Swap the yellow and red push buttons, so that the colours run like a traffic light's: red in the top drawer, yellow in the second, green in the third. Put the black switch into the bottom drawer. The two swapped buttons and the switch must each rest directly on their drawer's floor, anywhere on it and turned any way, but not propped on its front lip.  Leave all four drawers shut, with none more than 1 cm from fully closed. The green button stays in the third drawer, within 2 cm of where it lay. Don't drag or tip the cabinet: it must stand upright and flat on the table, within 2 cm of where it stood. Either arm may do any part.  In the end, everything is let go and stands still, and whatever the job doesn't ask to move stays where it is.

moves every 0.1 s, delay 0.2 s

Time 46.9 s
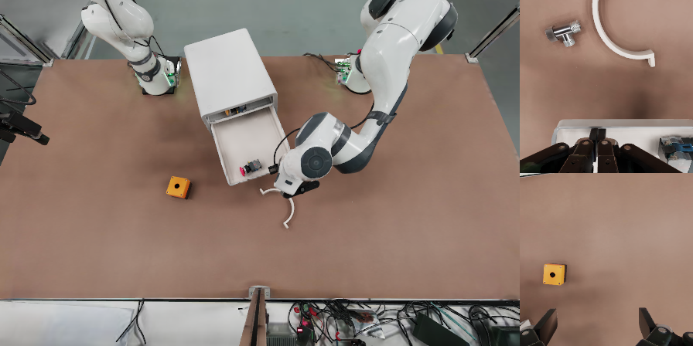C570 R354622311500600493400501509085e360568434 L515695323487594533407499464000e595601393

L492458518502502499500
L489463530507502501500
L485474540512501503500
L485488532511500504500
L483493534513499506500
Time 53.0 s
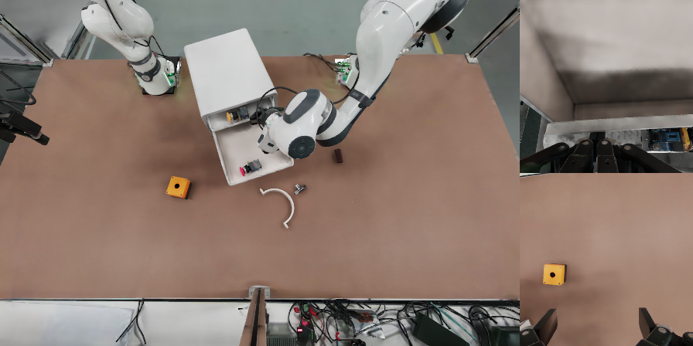C570 R354622311500600493400501509085e360568434 L496677372470562573407497464000e597593400

L516512457484518507500
L515512459484516506500
L515512461486515505500
L512512467489512503500
L509512472491509502500
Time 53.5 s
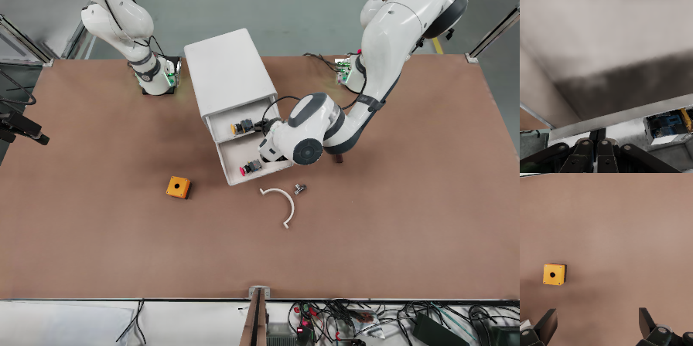C570 R354622311500600493400501509085e360568434 L501677360474571565403482482000e597595397

L507505478492509501500
L505499482492509501500
L504484484490512503500
L504470487487516504500
L503465491484520505500
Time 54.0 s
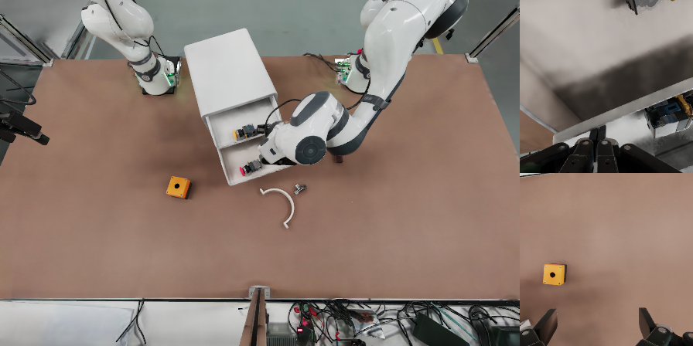C570 R354622311500600493400501509085e360568434 L503677354476576561404474494000e598594398

L502465494483522504500
L500474496483524502540
L498484497483524501540
L494492496483525501540
L492497495484525501540
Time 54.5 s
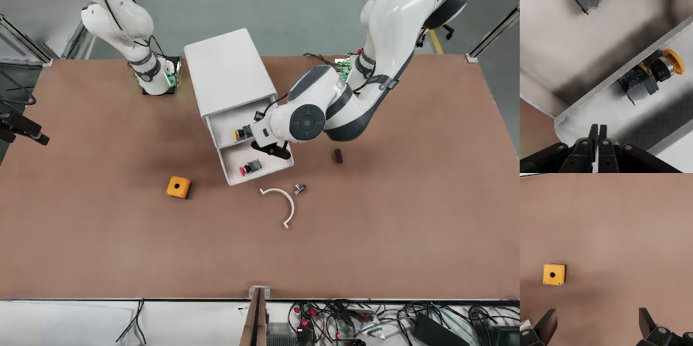C570 R354622311500600493400501509085e360568434 L502665353481584550408466522008e597591402

L491500493483524501534
L490500491483523501522
L489500491482523501510
L490500491482524501500
L490500492482524501500
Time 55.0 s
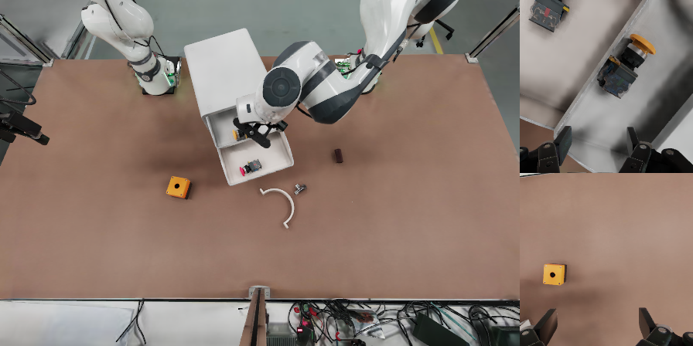C570 R354622311500600493400501509085e360568434 L499664354491592538422470554061e594589405

L491501493482524501500
L493502494482523501500
L494502494483521500500
L498501494486516500500
L498500494486515499500
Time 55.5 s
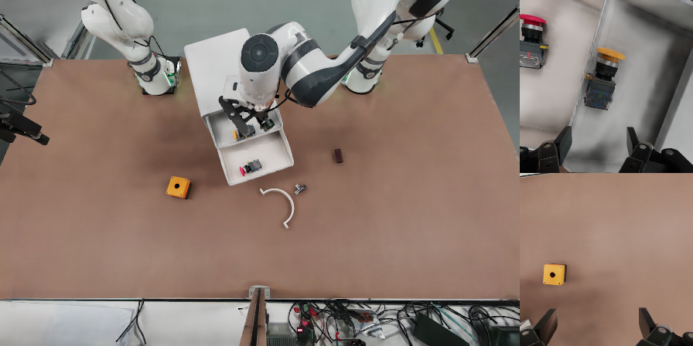C570 R354622311500600493400501509085e360568434 L493664354494598521444479580060e592587409

L498500493486516500500
L499500493488513499500
L499500494489511499500
L500500493490509499500
L500500493492506499500
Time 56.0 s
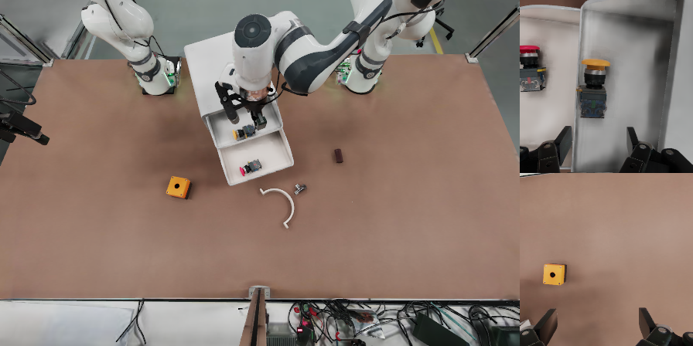C570 R354622311500600493400501509085e360568434 L491664354494599510461489591060e593584413

L502499493494504498500
L503499493495502498500
L502498492496501498500
L502498492496500498500
L502498492496500498500
